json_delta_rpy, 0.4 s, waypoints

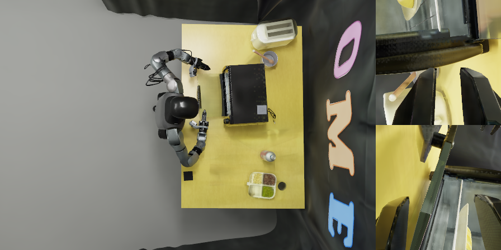R 179 17 69, 7 98 -21, -2 21 98, 42. L 187 284 116, 88 -30 -37, -35 11 -93, 14. Camera 32 -99 1988, 2 2 -100, 100 4 2

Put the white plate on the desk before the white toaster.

{"right": {"position": {"x": -1.1, "y": -2.3, "z": -26.4}, "rotation": {"roll": -3.2, "pitch": 3.0, "yaw": 0.9}, "grip": 0.43}, "left": {"position": {"x": 48.7, "y": -93.3, "z": -2.3}, "rotation": {"roll": 0.3, "pitch": 2.2, "yaw": -1.2}, "grip": 0.19}}
